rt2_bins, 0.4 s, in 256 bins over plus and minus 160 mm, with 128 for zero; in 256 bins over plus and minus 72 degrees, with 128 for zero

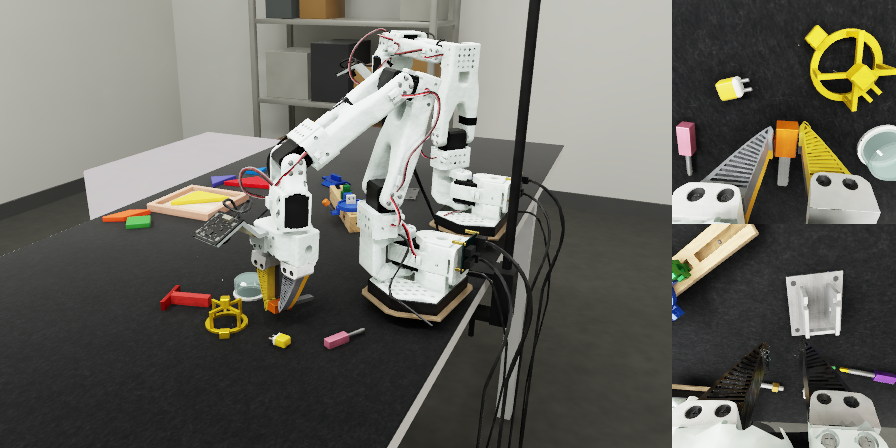R 157 -238 113, 2 0 -100, 11 -99 0, 15. L 109 217 28, 4 3 -100, 95 -32 3, 13. Camera -224 738 340, 42 -84 -35, -89 -45 0

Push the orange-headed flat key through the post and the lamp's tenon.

0 128 128 128 128 128 128 222 178 88 136 129 128 81 255
